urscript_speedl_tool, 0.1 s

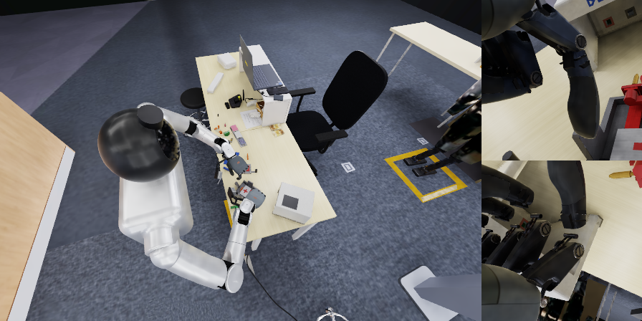R 48 983 385, 0 100 0, 49 0 87, 12, tips 22 91 50, 6 134 127, -22 87 78, -43 102 82, -63 120 75. L -30 968 533, 4 100 -9, -72 9 68, 30, tips 20 -59 62, 15 -136 137, -18 -101 59, -38 -117 63, -56 -130 67. Camera 1081, 0 83 56, 100 0 0

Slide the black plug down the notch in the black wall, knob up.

speedl(in_tool([0.016, 0.057, -0.007, 0.02, 0.06, 0.28]), a=5) # right
rq_move(255) # right
set_thumb([0.000, 0.000, 0.000]) # right
set_index([0.000, 0.000, 0.000]) # right
set_middle([0.000, 0.000, 0.000]) # right
set_ring([0.000, 0.000, 0.000]) # right
set_little([0.000, 0.000, 0.000]) # right
speedl(in_tool([-0.037, -0.028, -0.014, -0.08, 0.34, 0.11]), a=5) # left
rq_move(170) # left
set_thumb([0.000, 0.000, 0.000]) # left
set_index([0.000, 0.000, 0.000]) # left
set_middle([0.000, 0.000, 0.000]) # left
set_ring([0.000, 0.000, 0.000]) # left
set_little([0.000, 0.000, 0.000]) # left
